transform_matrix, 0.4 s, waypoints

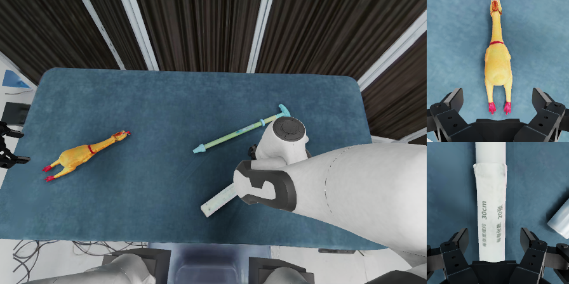R 370 -161 66, -1 0 -100, -77 -64 0, 64. L 348 577 202, 19 -29 -94, -83 -55 0, 85. Camera 144 -19 844, 38 4 -92, 8 -100 -1
right matrix: 0.639 -0.769 -0.008 0.370 -0.769 -0.639 0.004 -0.161 -0.008 0.004 -1.000 0.066; gripper: 0.064
left matrix: 0.518 -0.835 0.187 0.348 -0.784 -0.550 -0.287 0.577 0.342 0.002 -0.940 0.202; gripper: 0.085

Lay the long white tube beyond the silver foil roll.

right matrix: 0.641 -0.768 -0.004 0.375 -0.768 -0.641 0.002 -0.159 -0.004 0.002 -1.000 0.036
